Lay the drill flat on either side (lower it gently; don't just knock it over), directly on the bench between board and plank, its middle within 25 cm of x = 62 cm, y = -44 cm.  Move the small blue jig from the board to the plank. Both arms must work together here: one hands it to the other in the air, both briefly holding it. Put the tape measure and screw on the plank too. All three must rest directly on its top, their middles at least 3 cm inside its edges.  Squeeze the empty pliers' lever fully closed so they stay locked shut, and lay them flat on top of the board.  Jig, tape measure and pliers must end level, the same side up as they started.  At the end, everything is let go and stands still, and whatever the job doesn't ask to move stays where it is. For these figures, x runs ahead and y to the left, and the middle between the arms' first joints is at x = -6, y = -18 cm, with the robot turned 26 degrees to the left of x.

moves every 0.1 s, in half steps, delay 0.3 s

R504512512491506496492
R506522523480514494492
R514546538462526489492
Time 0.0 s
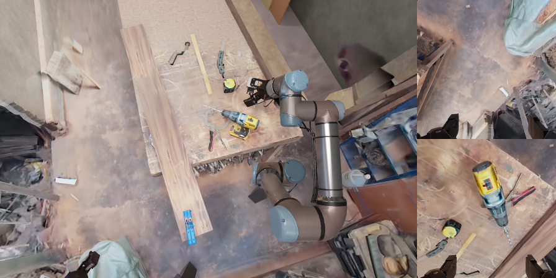C570 R546746392464588532430497429087 L381745219467588534430502429088

R517566547448536485490
R520590549434546480500
R521606548424554477500
R521620538418558475500
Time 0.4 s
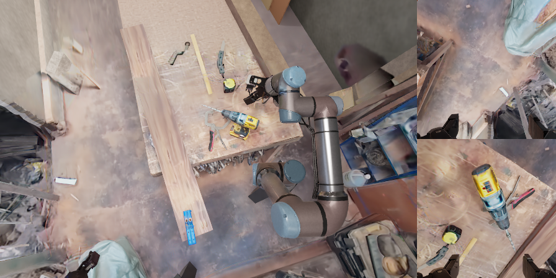C570 R547748394467591527426494433080 L381745219467588534430502429088

R521626530415560473500
R520632520412560473500
R517636514412560473500
R517640507412562473500
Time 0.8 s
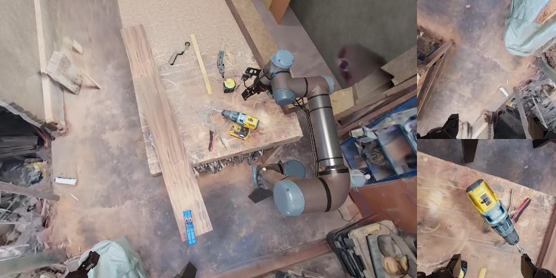C570 R550760400478598504413483453078 L381745219467588534430502429088

R516644501412562473500
R515646495412562473500
R514648493411562472500
R512646489412560473500
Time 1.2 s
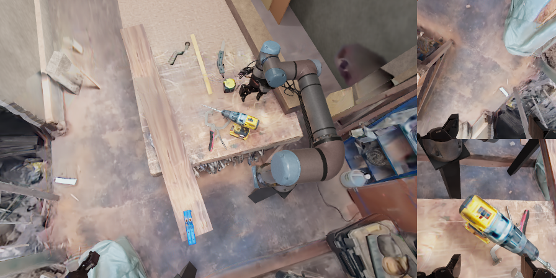C570 R552777402486595473403481484078 L381745219467588534430502429088

R512644489414558474500
R509628489424552477500
R508614491432546479500
R507590493446538484500
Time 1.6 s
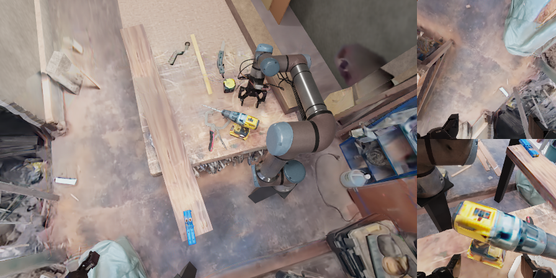C570 R553795402485581443401492515078 L381745219467588534430502429088

R506570494458530487500
R502544497472520491500
R501526498483512496500
R501514498491506499500
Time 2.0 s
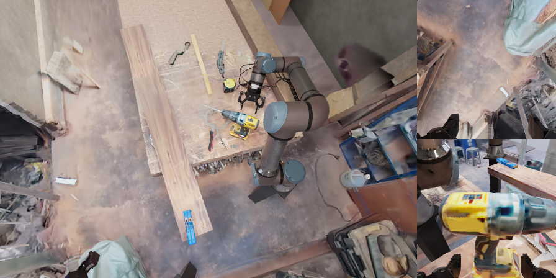C570 R554809400478563426406507534078 L381745219467588534430502429088

R500508500
R500504500
hold
hold
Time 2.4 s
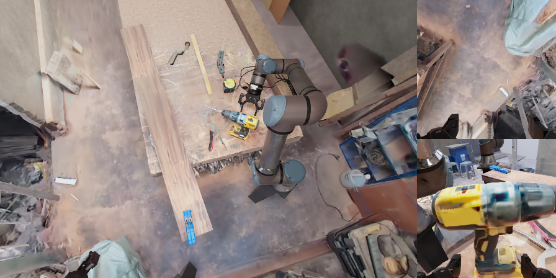C570 R555813400475557422409513539078 L381745219467588534430502429088

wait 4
R504512479500502500500
R508522455500504500500
R501538433
R493548419
R486554416
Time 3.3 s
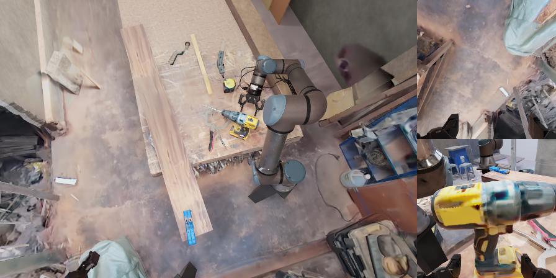C570 R555813400474556422409513540078 L381745219467588534430502429088

R480556417
R481548430
R482540443
R487530458
